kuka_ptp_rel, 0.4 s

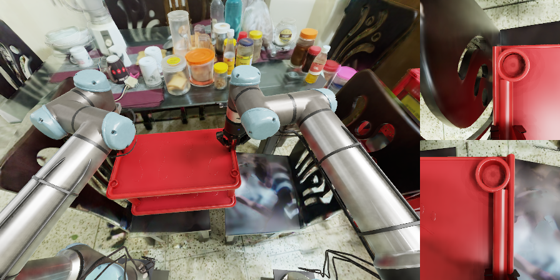R joints 104 -88 85 -86 -87 186, 451 -63 339, -4 4 -100, 13 -99 -5, 15. L joints 72 -100 95 -79 -81 -206, 421 377 346, -6 18 -98, 13 -97 -19, 15. Camera 61 -20 909, 60 6 -80, 6 -100 -3

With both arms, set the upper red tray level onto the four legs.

R: PTP_REL {A1 -0.15, A2 0.21, A3 -0.73, A4 0.86, A5 0.33, A6 -0.54}
R: GRIP(34.0)
L: PTP_REL {A1 -0.11, A2 0.21, A3 -0.72, A4 0.79, A5 0.18, A6 -0.21}
L: GRIP(28.4)
